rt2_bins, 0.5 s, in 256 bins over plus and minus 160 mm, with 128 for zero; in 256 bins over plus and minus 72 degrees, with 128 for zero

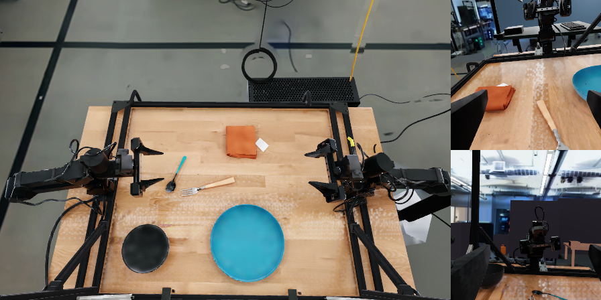R -6 -232 268, -4 94 33, 100 4 3, 80. L 29 225 184, 11 -99 -8, -99 -9 -13, 80. Camera -289 10 1029, 41 1 -91, 1 -100 0

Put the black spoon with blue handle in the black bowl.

0 128 128 128 128 128 128 0 132 126 124 138 137 131 0
